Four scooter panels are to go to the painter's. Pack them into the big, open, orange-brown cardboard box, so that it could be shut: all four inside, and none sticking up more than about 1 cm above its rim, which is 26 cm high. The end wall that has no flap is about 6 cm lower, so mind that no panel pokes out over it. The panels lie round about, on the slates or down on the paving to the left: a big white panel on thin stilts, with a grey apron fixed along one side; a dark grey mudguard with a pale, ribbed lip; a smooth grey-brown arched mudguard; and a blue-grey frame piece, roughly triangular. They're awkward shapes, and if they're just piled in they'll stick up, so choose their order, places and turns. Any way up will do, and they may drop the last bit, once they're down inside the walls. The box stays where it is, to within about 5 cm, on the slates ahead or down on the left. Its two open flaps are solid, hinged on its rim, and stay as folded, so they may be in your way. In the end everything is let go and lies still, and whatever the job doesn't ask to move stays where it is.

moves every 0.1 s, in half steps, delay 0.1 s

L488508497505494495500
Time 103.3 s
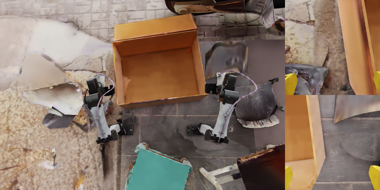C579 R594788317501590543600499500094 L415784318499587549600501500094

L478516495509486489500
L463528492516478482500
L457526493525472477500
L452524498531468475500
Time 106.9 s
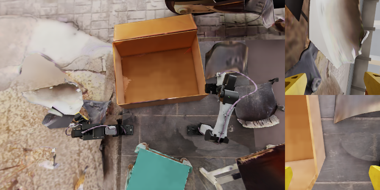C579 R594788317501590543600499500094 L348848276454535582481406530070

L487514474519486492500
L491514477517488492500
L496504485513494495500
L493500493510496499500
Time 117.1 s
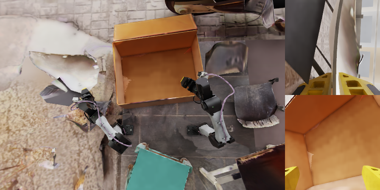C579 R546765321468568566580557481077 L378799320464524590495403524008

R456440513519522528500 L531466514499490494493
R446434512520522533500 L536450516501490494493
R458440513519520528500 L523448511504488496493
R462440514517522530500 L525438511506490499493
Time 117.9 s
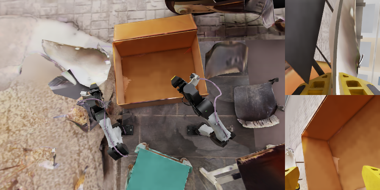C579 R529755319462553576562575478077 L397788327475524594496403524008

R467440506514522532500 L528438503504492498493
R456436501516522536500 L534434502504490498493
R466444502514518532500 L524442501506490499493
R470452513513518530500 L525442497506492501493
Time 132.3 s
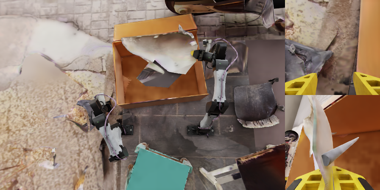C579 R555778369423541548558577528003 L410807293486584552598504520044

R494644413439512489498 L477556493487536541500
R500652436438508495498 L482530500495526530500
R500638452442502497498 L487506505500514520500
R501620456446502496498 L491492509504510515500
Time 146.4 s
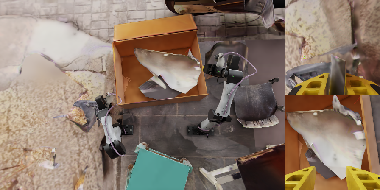C579 R576776343450574545583556500036 L399836300470586542580547462014

hold
hold
hold
R515506492498510498500 L503472506502498496490
R532510482496520498500 L507442511505496493490
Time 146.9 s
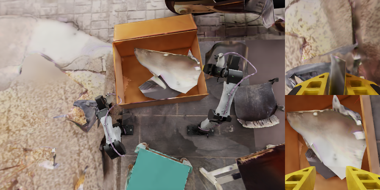C579 R577776343450574545583556499036 L399835301470585543579547462014

R546514471495530495500 L512422520508492487490
R551510464497534492500 L520424518506492481490
R551504462499534490500 L531440514501492474490
R537502472499526490500 L530474502495494475490
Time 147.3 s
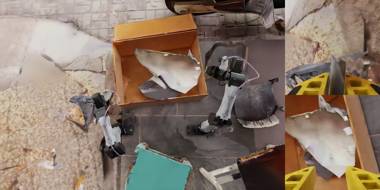C579 R583779338457576548581556485036 L398818307470581551581550469014

R539508476497526490500 L534476504495496475490
R541518475495528489500 L539472509497496475490
R548526467493532489500 L542452519501498476490
R540516470497528490500 L535462514503498478490
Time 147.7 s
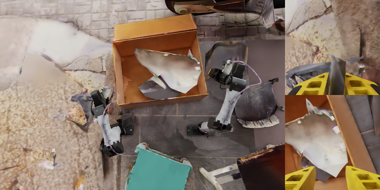C579 R589782335465579551580554472036 L402809310475581553584545471014

R540512470499528488500 L537464514502500480490
R542516471497530488500 L543468515500504480490
R548522465495534489500 L552458524500508480490
R539518472497528490500 L540468521500506484490
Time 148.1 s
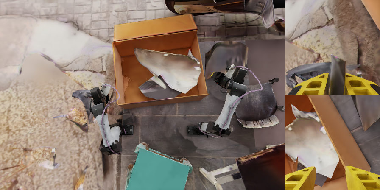C579 R594784330474580554577551461036 L406799314480579558586543472014

R540518470497530490505 L544468519502508486490
R540520468497530488505 L550470520501510488490
R547526463495534487500 L557460525503514488490
R540518470497528488500 L544468521501510490490
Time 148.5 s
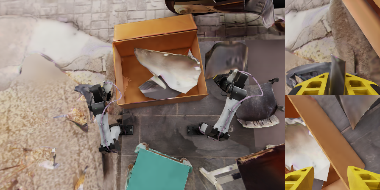C579 R599788326484582554572548449041 L413789319486576564585542468014

R540520470497530488500 L544470519503512492490
R542522469497532488500 L552472520503516492490
R547530461497536488500 L561464525505520495490
R542520469499530490500 L548472522503516494490
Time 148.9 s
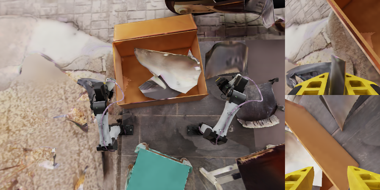C579 R604791321493584554565545438041 L421781323493572569582544463014

R542520469499530488500 L550472520504516496490
R544522469499532488500 L556470519504518496490
R547530461497534488500 L568462522506522499490
R540522468497528488500 L552472518504516498490
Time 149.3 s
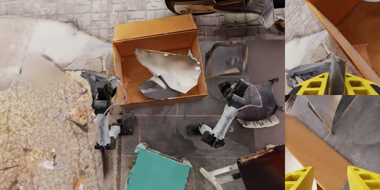C579 R609795316503584554556543430041 L430773326501567574577547457014

R542522469499530488500 L550474516506516499490
R546526467499532488500 L555472514506516501490
R551532460497536488500 L566462518510522501490
R544522467497530488500 L554470516508518501490
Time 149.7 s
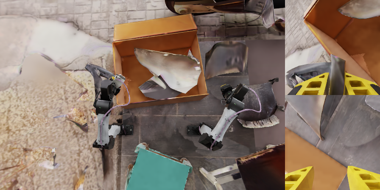C579 R614800311512585551547541422041 L439765327508562578572551452014

R546522469499530488500 L553472514508516501490
R550528466499532488500 L559468515512518503490
R555536458497536488500 L573458515514522504490
R546526467497528488500 L557468513512518501490
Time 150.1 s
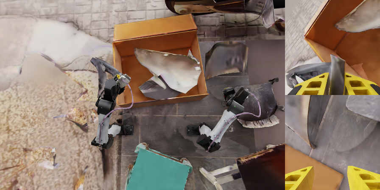C579 R620804307521585548536539415041 L448759327516557580566554448014

R546522469498528486500 L557466513514518502490
R548524467498532486500 L563466511514518502490
R551532458495536487500 L577456511518522502490
R542524465495530487500 L565462514516518500490
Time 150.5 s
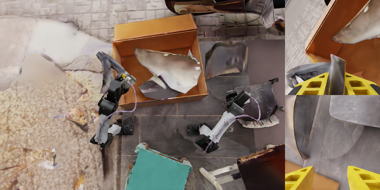C579 R625809302529585544525537411041 L458753327525552582560558445014

R541522462495530487500 L563464511516516500490
R539522460496532485500 L567462510516516500490
R542528453496536485500 L582456506516520498490
R535522460495530487500 L567464510514516498490
